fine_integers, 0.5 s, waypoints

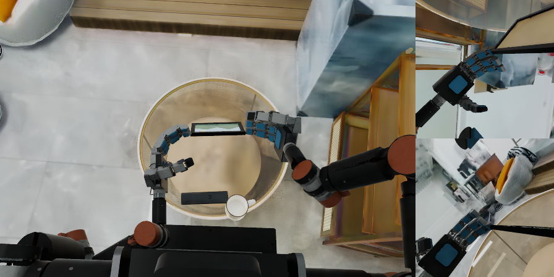R 517 -124 252, 13 99 5, -18 -2 98, 120, tips -101 -40 148, -147 -178 140, -118 -195 137, -99 -228 128. L 414 78 200, 20 -97 13, 84 9 -54, 121, tips -103 43 145, -141 180 140, -110 194 139, -89 225 132. Camera 57 -5 1236, 37 2 -93, 3 -100 -1
51655,-12360,25170,-527,20276,21036,12043,-10087,-4045,14778,-14663,-17798,13967,-11798,-19539,13723,-9949,-22816,12803,41412,7836,19979,6373,15178,-15587,12057,-10312,4292,14539,-14067,18003,13952,-11001,19416,13913,-8927,22513,13162

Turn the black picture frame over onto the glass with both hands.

52153,-11631,21037,1509,21238,22305,12015,-10090,-4095,14766,-14646,-17775,13975,-11781,-19515,13731,-10058,-22979,12712,42349,7666,18563,3132,17655,-16520,11974,-10273,4325,14530,-14019,17930,13976,-11036,19472,13896,-8929,22518,13160
